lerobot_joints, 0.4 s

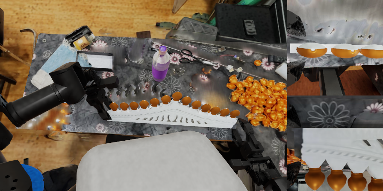R joints 44 -28 -25 -93 61 -33 -4, 282 -426 41, 85 20 -49, 50 2 87, 71. L joints -38 53 -66 -103 13 47 -73, 263 184 41, -45 -40 -80, -86 -3 50, 48. Camera 159 12 903, 24 2 -97, 10 -99 0
{"right_j1.pos": 44.1, "right_j2.pos": -28.0, "right_j3.pos": -25.3, "right_j4.pos": -92.8, "right_j5.pos": 60.6, "right_j6.pos": -33.2, "right_j7.pos": -4.2, "right_grip.pos": 77, "left_j1.pos": -38.1, "left_j2.pos": 53.5, "left_j3.pos": -65.9, "left_j4.pos": -103.0, "left_j5.pos": 13.2, "left_j6.pos": 47.2, "left_j7.pos": -73.1, "left_grip.pos": 52}

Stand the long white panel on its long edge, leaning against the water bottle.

{"right_j1.pos": 44.1, "right_j2.pos": -28.0, "right_j3.pos": -25.3, "right_j4.pos": -92.8, "right_j5.pos": 60.6, "right_j6.pos": -33.2, "right_j7.pos": -4.2, "right_grip.pos": 32, "left_j1.pos": -38.1, "left_j2.pos": 53.4, "left_j3.pos": -65.9, "left_j4.pos": -103.0, "left_j5.pos": 13.1, "left_j6.pos": 47.4, "left_j7.pos": -73.1, "left_grip.pos": 6}
